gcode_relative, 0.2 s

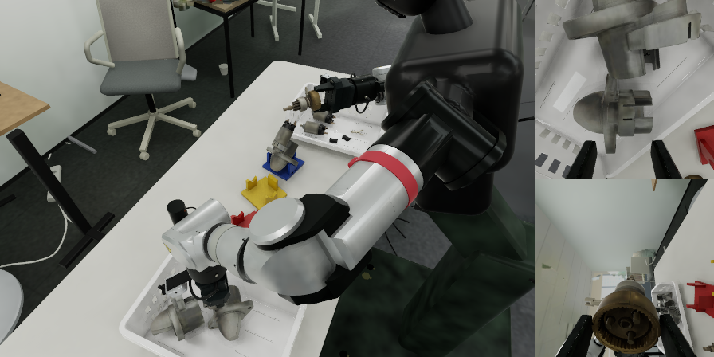R 302 -168 320, 68 73 0, -1 0 -100, 62. L 306 429 143, -6 0 -100, 67 -74 -4, 50. Camera 41 691 913, 31 -61 -73, -89 -45 0

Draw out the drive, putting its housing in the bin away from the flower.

T1 G91 G1 X0.0 Y0.0 Z0.0 A0.0 B0.0 C0.0 S21.0
T2 G91 G1 X0.5 Y-0.3 Z12.2 A0.0 B0.0 C0.0 S49.7
